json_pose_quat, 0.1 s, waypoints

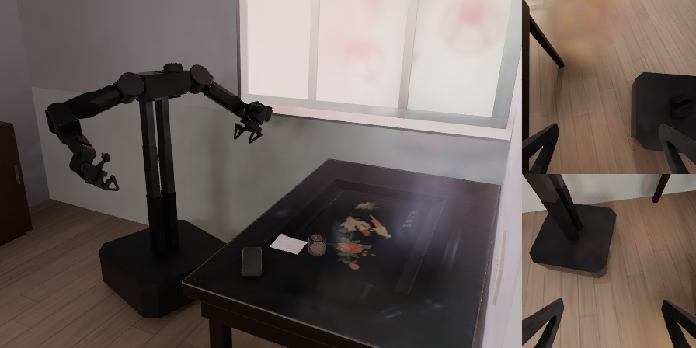R 387 -468 118, -12 69 -71, 98 17 0, 99. L 507 183 223, 6 -70 -71, -100 -8 -1, 99. Base. Camera 2170 -1247 840, -69 64 -34, 68 73 0
{"right": {"position": [0.387, -0.468, 0.118], "rotation": [0.292, -0.595, -0.708, -0.243], "gripper": 0.099}, "left": {"position": [0.507, 0.183, 0.223], "rotation": [0.257, 0.679, -0.627, 0.283], "gripper": 0.099}, "base": [0.000, 0.000, 0.000]}

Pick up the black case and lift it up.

{"right": {"position": [0.388, -0.468, 0.118], "rotation": [0.299, -0.595, -0.706, -0.242]}, "left": {"position": [0.507, 0.182, 0.223], "rotation": [0.258, 0.676, -0.629, 0.284]}}
